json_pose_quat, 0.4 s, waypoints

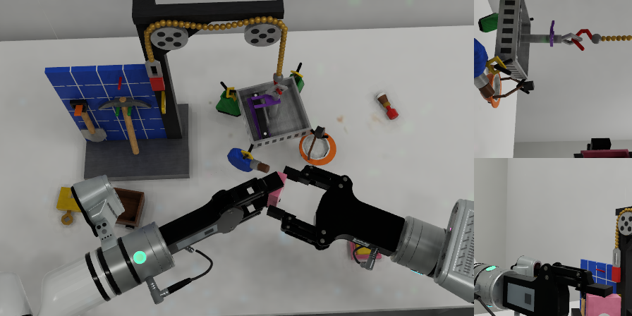R 307 -18 200, 44 90 0, 90 -44 0, 45. L 312 4 200, 40 -92 -1, 1 0 100, 43. Camera 102 53 794, 39 -2 -92, -6 -100 0
{"right": {"position": [0.307, -0.018, 0.200], "rotation": [0.373, -0.600, -0.373, -0.602], "gripper": 0.045}, "left": {"position": [0.312, 0.004, 0.200], "rotation": [0.691, 0.693, 0.149, 0.142], "gripper": 0.043}}

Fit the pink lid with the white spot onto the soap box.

{"right": {"position": [0.310, -0.014, 0.200], "rotation": [0.374, -0.602, -0.372, -0.599], "gripper": 0.017}, "left": {"rotation": [0.691, 0.693, 0.148, 0.142], "gripper": 0.032}}
